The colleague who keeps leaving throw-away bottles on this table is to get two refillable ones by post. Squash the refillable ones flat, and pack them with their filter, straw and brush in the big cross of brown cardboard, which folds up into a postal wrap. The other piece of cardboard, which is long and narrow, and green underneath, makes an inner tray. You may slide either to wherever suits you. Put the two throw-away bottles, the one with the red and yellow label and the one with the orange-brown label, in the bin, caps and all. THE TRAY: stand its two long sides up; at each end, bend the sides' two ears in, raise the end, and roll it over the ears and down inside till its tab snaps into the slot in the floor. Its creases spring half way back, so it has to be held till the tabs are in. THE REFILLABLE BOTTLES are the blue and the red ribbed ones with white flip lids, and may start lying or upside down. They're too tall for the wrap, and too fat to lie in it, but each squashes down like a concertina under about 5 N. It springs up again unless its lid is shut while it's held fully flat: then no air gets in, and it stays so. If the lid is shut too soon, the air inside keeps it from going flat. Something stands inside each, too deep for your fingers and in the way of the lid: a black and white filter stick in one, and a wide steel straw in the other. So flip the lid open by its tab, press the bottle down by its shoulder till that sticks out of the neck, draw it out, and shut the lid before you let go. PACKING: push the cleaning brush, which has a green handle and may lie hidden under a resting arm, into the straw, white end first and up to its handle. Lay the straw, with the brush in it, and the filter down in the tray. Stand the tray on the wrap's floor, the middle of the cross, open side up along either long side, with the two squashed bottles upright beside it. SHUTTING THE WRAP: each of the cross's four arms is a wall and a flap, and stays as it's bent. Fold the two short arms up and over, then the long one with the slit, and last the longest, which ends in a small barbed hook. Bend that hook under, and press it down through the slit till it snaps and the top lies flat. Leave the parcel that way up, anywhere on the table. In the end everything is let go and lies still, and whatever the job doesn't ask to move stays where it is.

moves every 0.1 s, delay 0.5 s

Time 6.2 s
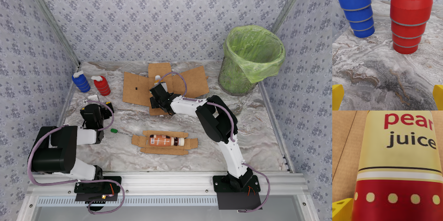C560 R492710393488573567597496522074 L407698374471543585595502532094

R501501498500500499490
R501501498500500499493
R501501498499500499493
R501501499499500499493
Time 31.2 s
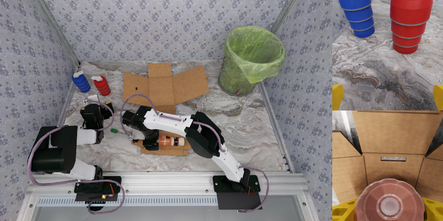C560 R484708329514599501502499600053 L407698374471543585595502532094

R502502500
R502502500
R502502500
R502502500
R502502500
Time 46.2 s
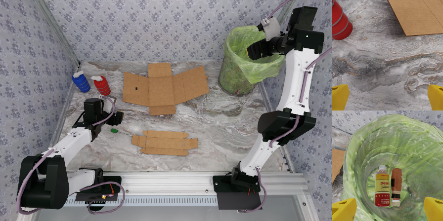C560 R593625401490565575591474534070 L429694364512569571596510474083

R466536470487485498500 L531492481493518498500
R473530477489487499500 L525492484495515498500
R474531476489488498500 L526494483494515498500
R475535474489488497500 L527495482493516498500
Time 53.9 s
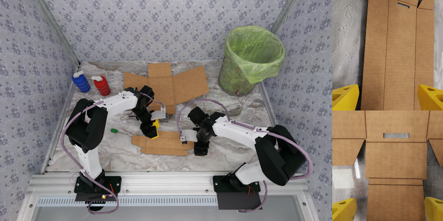C560 R535711325486599500505501600062 L486702339548581467502462408061

R497499502501500501484
R499500500500500501484
R499500500500499500488
R500500499500499500488
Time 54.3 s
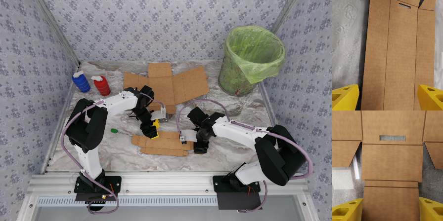C560 R534711326485599501505500600052 L486702339548581467502462408061

R500500499500499500488
hold
hold
hold
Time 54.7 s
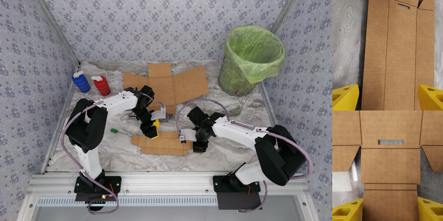C560 R533710327484599502505498600049 L486702339548581468502462407061

hold
R503500500500498500490
R506500501499497500490
R509500502499496500490
R510500502499495500490
R509500501499496501490
R506499499499496501490
R504499498
R502498498
R502498498
R502498498
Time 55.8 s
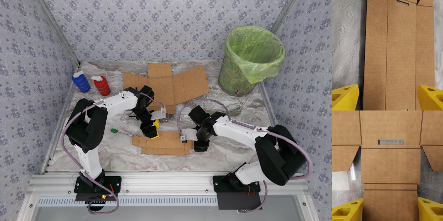C560 R535711328484599503502498600049 L486702339548581467502462407061

R502498498
R502499498
R501499498
R501499498
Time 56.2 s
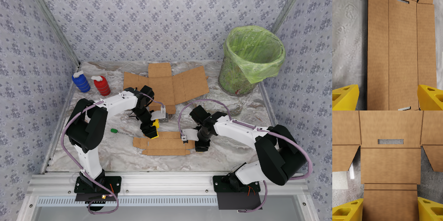C560 R535711328483599502499498600049 L486703339548581467502462408061

R501498498
R501498499
hold
hold
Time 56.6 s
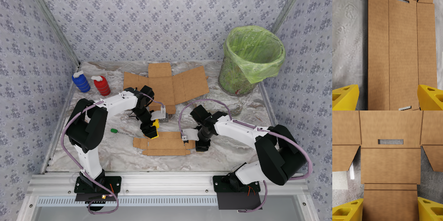C560 R535711328482598501499498600049 L486703339548581467502462408061

hold
hold
L499503500498500500500
L499506501497500500500
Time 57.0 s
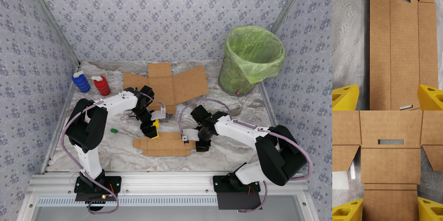C560 R536711327483598501499499600049 L486703339548581467502462408061

L499507501496500500500
L500509500495500500495
L501507502495500500495
L501505503496500499500
L502503504496500498500
L502502505496500497500
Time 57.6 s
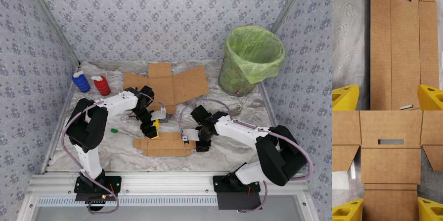C560 R536711327483599501499499600049 L486704339547581466502461408061

L503500505496500497500
L504501504495500497500
L500500500500500500500
L500500500
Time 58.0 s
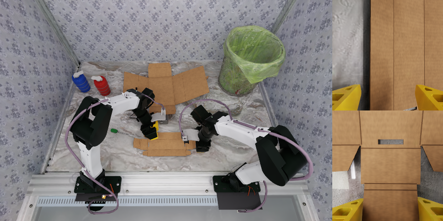C560 R536711327483599501499499600049 L485708338545581463503457410057

hold
hold
L500499498497499499500
L501498497495499498500
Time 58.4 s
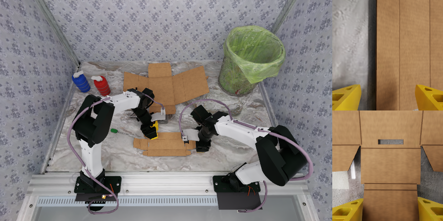C560 R536711327483599501499499600049 L485709340546580462503456410056

L502498488495499498500
L502498480495500498500
L501498480495500498500
L499498484496499499500
L500492484503499500500
L501485481510500501500
L501484476517500501500
L503483479523500500500
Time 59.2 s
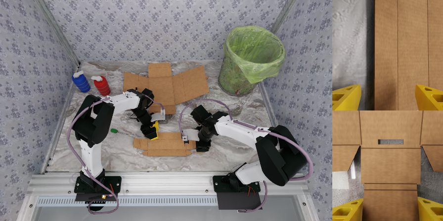C560 R536711327483599501499499600049 L485709338548579461502455411056

R499500505502503500490 L503488479525499499500
R499500508504504500490 L504495478524498499500
R498500509504505500490 L504498484515498499500
R498500509504504500490 L505497494508498499500
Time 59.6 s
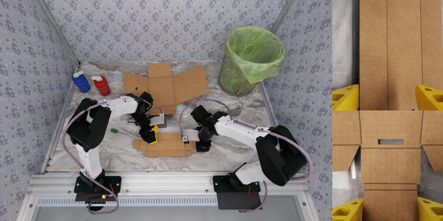C560 R536711326483599498496501600049 L484708332547582467502462408056

R498500508504503500490 L505493515511497498500
R499500506503502500490 L504490526516498498500
R499500503 L504481518521499498512
L504470509524500497512
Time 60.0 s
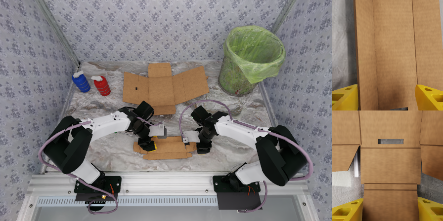C560 R536711325483598497496503600049 L484707325546588488500486401056

R501501496 L504470492527501497520
R502501494498497499490 L505475480528501496514
R502501494498497499490 L503490472526499497518
R502501495498498499490 L503498472524497497512
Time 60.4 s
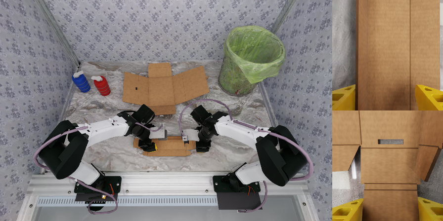C560 R535710328483598502501498600049 L484707329545589498503496400062

R503501497 L504508485518496497506
R502501499 L505515498513495495500
R501500503500504500490 L506510505507495495500
R501500503500504500490 L508502505504497494500
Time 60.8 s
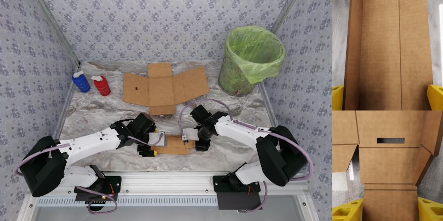C560 R535710328483598502498497600049 L484701322546587520497524403087

R501500502 L500500500500500500500
R499500498 L500500500
R498500496499495500490
R498501496499495500490
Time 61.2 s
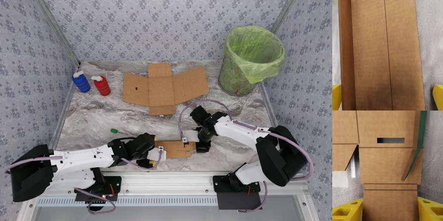C560 R535710326483599500497500600049 L482707318544584533498537407093

R498500497499496500490
R499499498493496500490 L501498502500500500500
R498498499486497501490 L502496504501501499500
R499498499479497501490 L504494505501501498500
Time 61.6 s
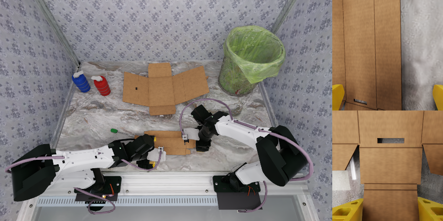C560 R536710328483599502503498600049 L482707318545583533498538407093

R501500494474498500490 L506492505502502497500
R503500487471498500490 L508490507502503496500
R503498482470498500490 L509488509503503495500
R503499480475498500490 L510488508503502495500
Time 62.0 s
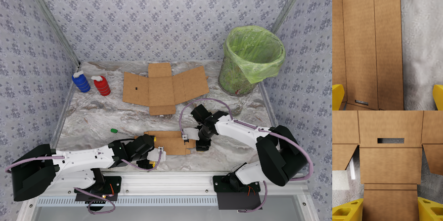C560 R535709330483599501501499600049 L482707318545583533498538407093

R503499478481499500490 L510488507503502495500
R504500477486499500490 L510489506503502495500
R503500479488500500490 L510489506503501495500
R503500482489500500490 L511488514503501495500
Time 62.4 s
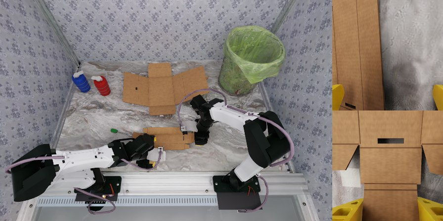C560 R535709334483597484501517599049 L482707318545583532497537407093

R503501483490500500490 L511488522503501495500
R503501485491500500490 L512488529503501495500
R502501490493500499490 L513487531503502495500
R502501493496500499490 L514487522503503495500
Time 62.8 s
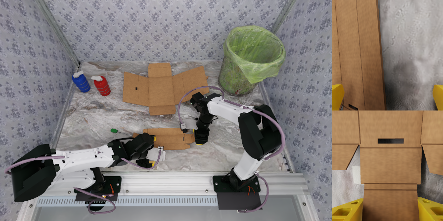C560 R535708333483596476500524597049 L482707318545583532496538407093

R501501497 L514487514503503495500
R500502499507500500490 L514487508503503494500
R500504499514500500490 L513487507503502494500
R500505498520500500490 L513487508502502494500
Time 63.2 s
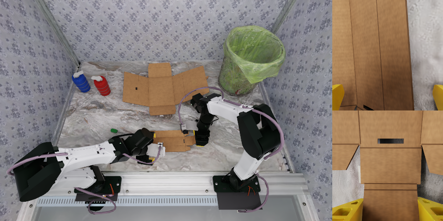C560 R535708330482594470499530595049 L482707323544584532498537407093

R499504503526500500490 L513487509502501494500
R497504509529500500490 L512488510502501495500
R497505511530501500490 L509489509502500495500
R497504512524501500490 L507491508502499496500
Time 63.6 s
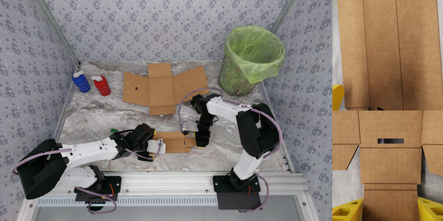C560 R536710327483593468499533595049 L482707326544584531496537407093

R497501513517500500490 L505492509503498497500
R497500513512499500490 L505487513502498497500
R497500512510499500490 L505482517501498497500
R497500510509499501490 L505484514
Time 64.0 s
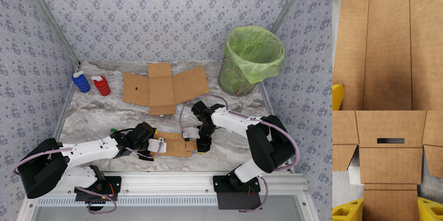C560 R537711324483598486500514599049 L484706326547583529495535407093

R496499507508498501490 L503489512498499499500
R496499503506497502490 L501495511497500500500
R497498502504497502490 L500496512496500500500
R498499500502498501490 L500496509
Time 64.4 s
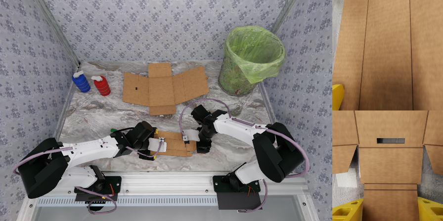C560 R537711326484599495502505600049 L484704328548583529496536407093

L501497508498500500500
L501499507497500501500
L500500509496499501500
L500498511496499500500
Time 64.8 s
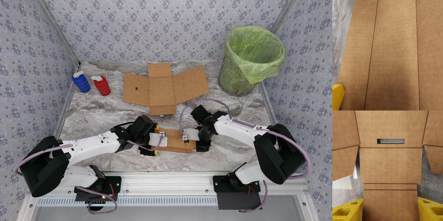C560 R536711328483599501502499600049 L485703332549583527497533406093

L501496510
R501500498 L501495509
R501500496 L501494508
R501500497 L501494508503498499500
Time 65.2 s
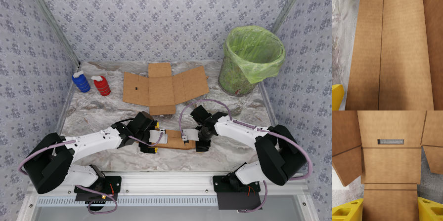C560 R536711328483599502501498600049 L485703333548584523496529404093

R501500497 L501494508503498500500
R501500497 L501494508503498500500
R501500497 L501495508503498500500
R501500497 L501495508503498499500
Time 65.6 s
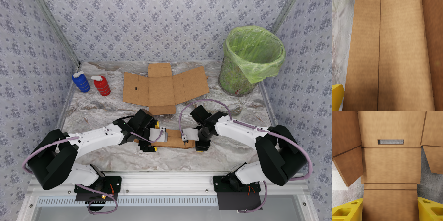C560 R536711329483598503501497600049 L485704334548585520496525403093

R501500497 L502496507503499499500
R501500497 L502496507
R501500497 L502496506
R501500497 L502497505
R501500497 L501498504
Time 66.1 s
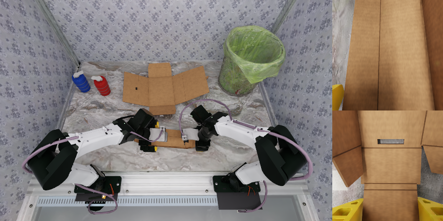C560 R536711329483598503501497600049 L485703334548585520496525403094

R501500497 L501498504
R501500497 L501498504
R501500497 L501498504
R501500497 L501498504
